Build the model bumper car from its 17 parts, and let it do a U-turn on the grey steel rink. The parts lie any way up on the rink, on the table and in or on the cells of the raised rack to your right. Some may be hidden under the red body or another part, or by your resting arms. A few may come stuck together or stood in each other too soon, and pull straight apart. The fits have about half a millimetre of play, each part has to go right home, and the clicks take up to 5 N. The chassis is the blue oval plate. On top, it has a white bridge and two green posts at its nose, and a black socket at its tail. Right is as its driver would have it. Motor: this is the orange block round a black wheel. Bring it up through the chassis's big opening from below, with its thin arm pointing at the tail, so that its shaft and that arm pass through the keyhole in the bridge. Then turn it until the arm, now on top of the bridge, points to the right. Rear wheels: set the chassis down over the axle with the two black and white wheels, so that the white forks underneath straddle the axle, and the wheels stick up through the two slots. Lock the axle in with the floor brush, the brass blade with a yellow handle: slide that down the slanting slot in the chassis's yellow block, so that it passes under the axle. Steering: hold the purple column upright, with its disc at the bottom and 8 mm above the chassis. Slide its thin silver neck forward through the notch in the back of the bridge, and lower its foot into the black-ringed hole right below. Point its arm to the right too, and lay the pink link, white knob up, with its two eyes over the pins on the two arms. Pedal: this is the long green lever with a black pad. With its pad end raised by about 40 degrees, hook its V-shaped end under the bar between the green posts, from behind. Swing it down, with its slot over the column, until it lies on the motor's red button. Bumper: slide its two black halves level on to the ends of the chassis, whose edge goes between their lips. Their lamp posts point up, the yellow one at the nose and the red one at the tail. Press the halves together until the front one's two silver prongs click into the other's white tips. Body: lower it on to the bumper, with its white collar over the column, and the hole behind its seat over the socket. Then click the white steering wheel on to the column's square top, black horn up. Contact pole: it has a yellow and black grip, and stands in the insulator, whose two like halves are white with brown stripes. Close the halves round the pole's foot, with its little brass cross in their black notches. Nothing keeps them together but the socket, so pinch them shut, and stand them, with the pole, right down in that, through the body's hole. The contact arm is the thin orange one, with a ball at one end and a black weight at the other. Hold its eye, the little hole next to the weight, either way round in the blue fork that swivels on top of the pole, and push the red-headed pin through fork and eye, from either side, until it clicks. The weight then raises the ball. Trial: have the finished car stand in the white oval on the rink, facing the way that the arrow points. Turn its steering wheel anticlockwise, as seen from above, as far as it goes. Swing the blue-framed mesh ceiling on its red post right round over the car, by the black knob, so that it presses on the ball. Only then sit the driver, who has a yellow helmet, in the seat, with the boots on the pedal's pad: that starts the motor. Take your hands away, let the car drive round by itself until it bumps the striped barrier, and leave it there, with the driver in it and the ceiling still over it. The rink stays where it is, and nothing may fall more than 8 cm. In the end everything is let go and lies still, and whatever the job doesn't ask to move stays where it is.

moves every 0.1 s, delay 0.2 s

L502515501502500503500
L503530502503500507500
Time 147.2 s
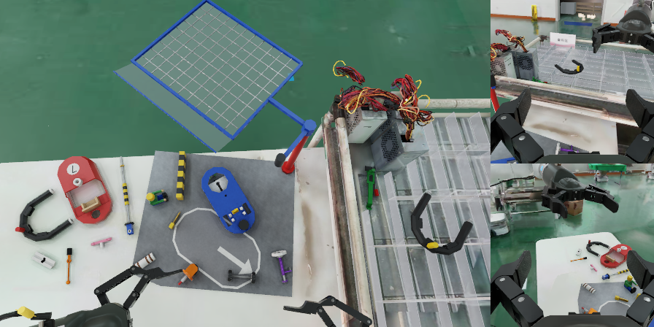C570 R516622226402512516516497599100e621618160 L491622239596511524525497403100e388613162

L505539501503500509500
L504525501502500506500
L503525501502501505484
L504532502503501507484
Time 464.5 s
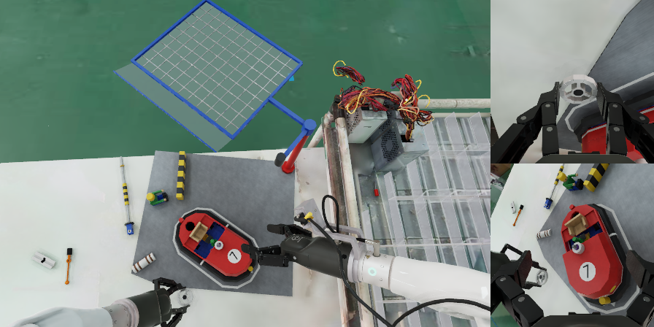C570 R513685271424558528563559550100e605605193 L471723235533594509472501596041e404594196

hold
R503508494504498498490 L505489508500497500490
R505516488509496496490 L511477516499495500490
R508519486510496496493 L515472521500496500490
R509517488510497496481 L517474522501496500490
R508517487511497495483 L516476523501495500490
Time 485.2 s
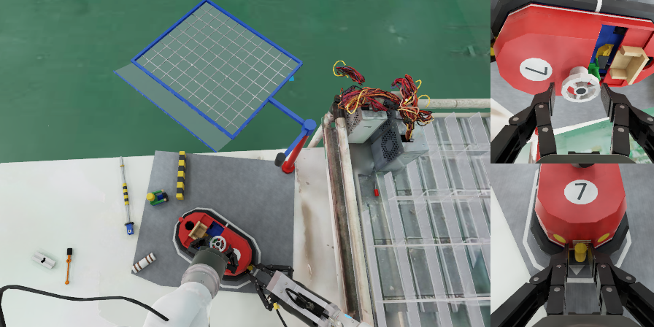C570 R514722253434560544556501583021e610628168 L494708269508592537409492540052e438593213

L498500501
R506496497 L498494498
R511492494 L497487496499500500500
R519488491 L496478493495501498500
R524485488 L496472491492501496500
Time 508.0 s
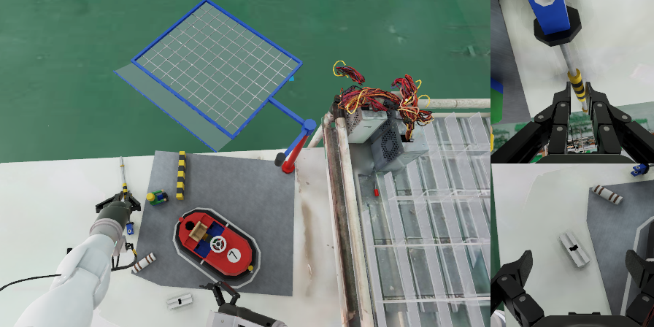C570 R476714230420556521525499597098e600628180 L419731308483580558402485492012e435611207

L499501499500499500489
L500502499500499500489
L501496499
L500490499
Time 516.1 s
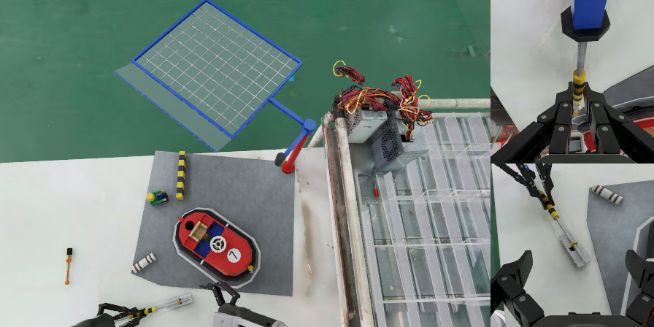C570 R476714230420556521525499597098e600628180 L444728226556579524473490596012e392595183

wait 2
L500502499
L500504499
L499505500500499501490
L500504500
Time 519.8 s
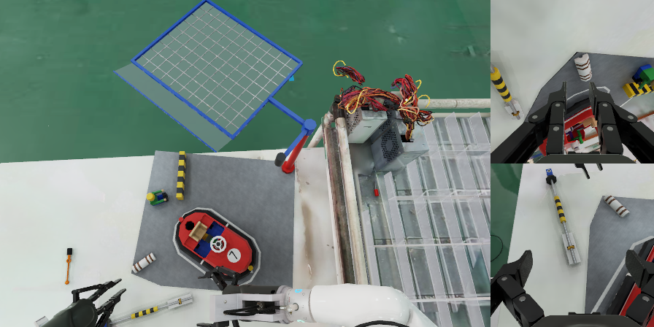C570 R480704234420560499498499600098e590619195 L428717246536576554462460583026e382589165

L481494525504495504500
L479491530505493504500
L485495518503496503500
L484495515502495503507
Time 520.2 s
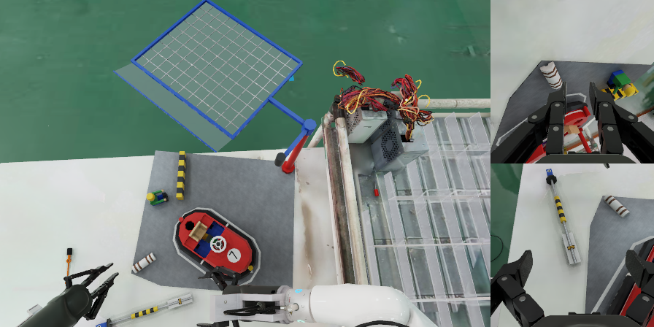C570 R480704234420560499498499600098e590619195 L422715256529575560459453578026e381591164

L478494521503494504507
L474492526503492504505
L481496516502495503500
L481496515501494504500
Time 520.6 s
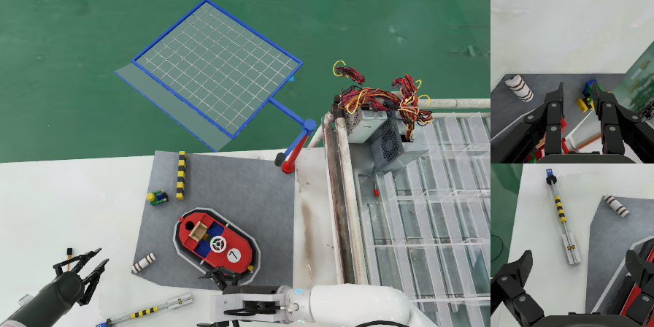C570 R480704234420560499498499600098e590619195 L413712264520574565455448573032e381594162

L473497516500492505500
L472495518500492505500
L470501510496489505506
L466506504493485504506
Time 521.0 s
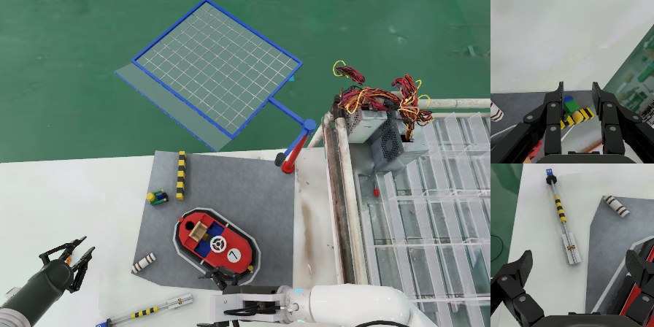C570 R480704234420560499498499600098e590619195 L404711271509574567451445568032e382597162

L487511493489488500507
L506517483486490497500
L521515480488494494506
L530512481490497493500
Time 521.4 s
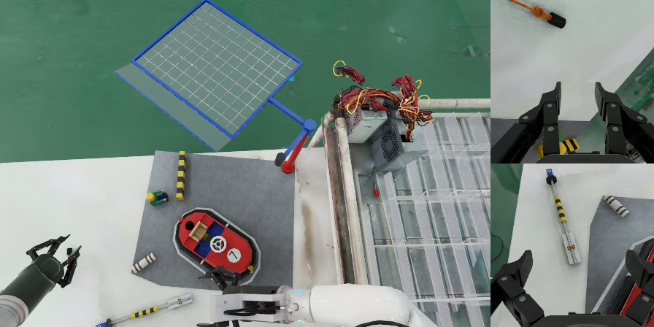C570 R480704234420560499498499600098e590619195 L396716268496583555440454566040e384597168

L530510482492498493500
L534506486493501493500
L535503486494502493500
L536500489495501492500
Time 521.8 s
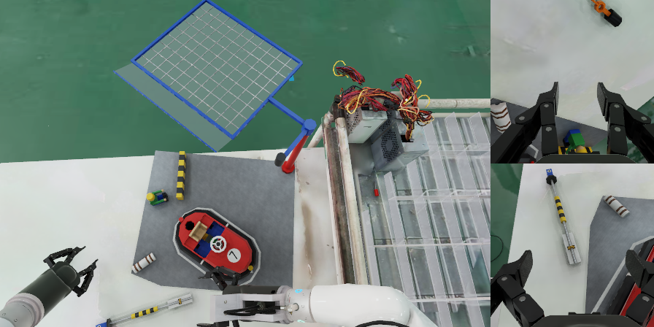C570 R480704234420560499498499600098e590619195 L408720260503590544436468570043e386596173

L524501491497501495500
L524499493497502494500
L529499492496504492500
L530498494496502491500
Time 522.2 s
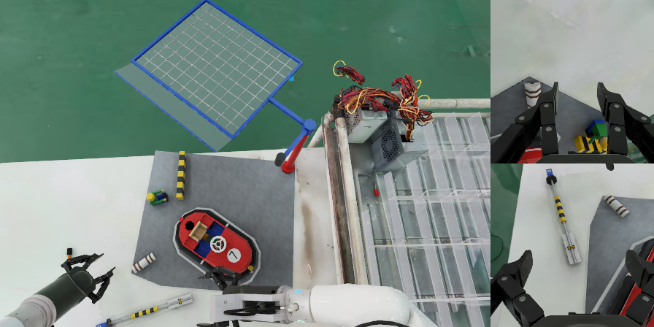C570 R480704234420560499498499600098e590619195 L420720256512591539435478573043e387595175

L517498497498500495500
L513498500498502495500
L515499500498504492500e503511500
L517500501498502490500e504515500
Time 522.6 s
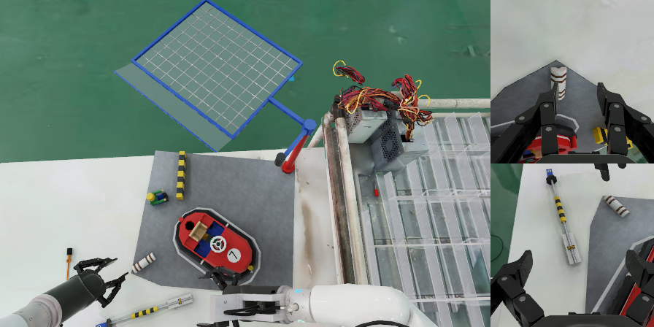C570 R480704234420560499498499600098e590619195 L428720254522592534437486577043e388596176

L515501498497502491500
L512500499498502494500
L509501502499501496500
L507504501
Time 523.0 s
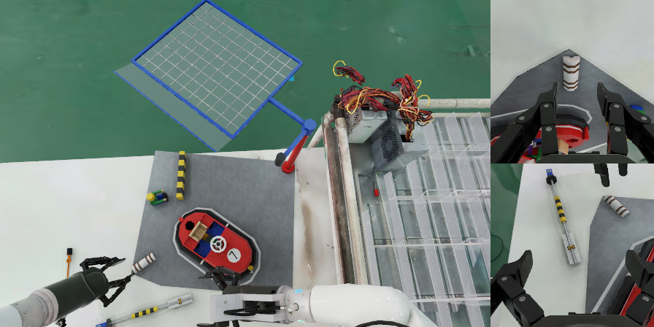C570 R480704234420560499498499600098e590619195 L433720254533589531440495579043e390600177

L507505502499500498500
L507505502499501497500
L507505502
L505503501
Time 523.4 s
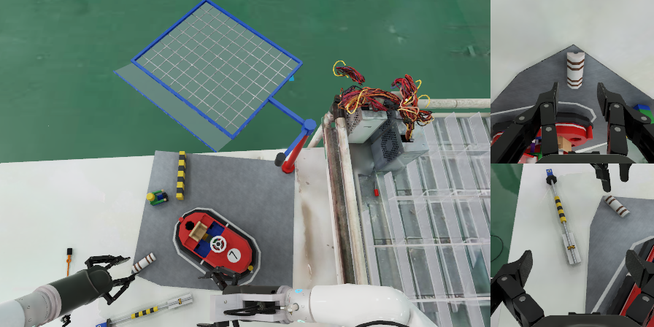C570 R480704234420560499498499600098e590619195 L435722255536589529441498581043e391602179

L504501500
hold
hold
hold
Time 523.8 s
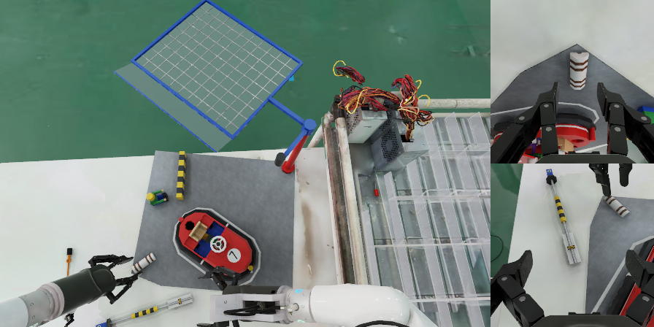C570 R480704234420560499498499600098e590619195 L436723255537589528441499581043e393605180

hold
L503506504501500498492
L505514508503500497492
L507518506501500498494
L508516505
L508509505
L505506501
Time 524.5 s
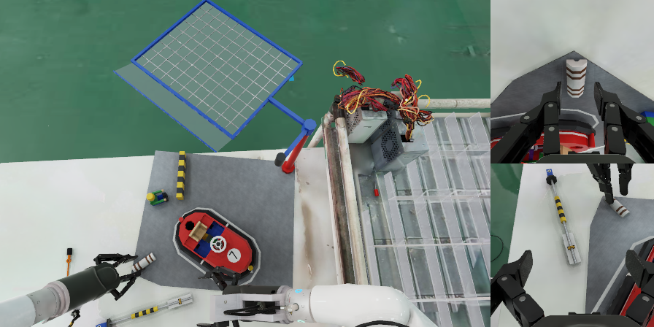C570 R480704234420560499498499600098e590619195 L438729258539587530441498581036e396609181

L502504501e503508498
L502503502e503508498
L501503499500500500464
L500502499500500500464
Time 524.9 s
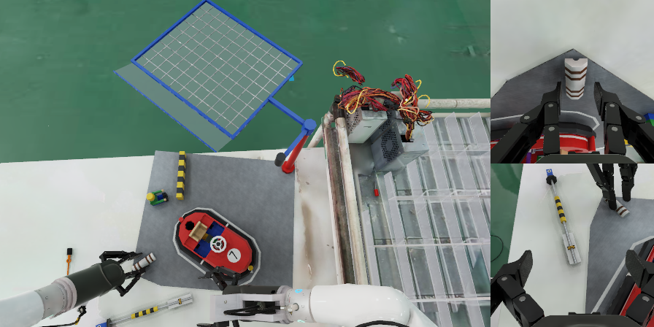C570 R480704234420560499498499600098e590619195 L440731259539587530441498581036e398612182

L499501500500500500476
L499501500500500500480
L500501499500500500480
L501501499500500500480
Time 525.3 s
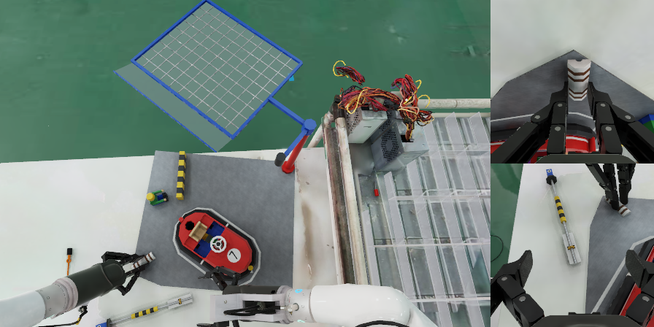C570 R480704234420560499498499600098e590619195 L439731259539587531441498581021e398612181

L500495498
L499490498
L496481500
L497474500
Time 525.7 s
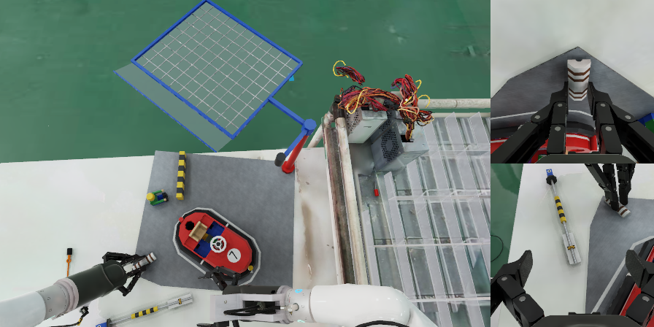C570 R480704234420560499498499600098e590619195 L440729258540587531440499580021e397611181

L497483500
L496495499
L497501498
L498501498
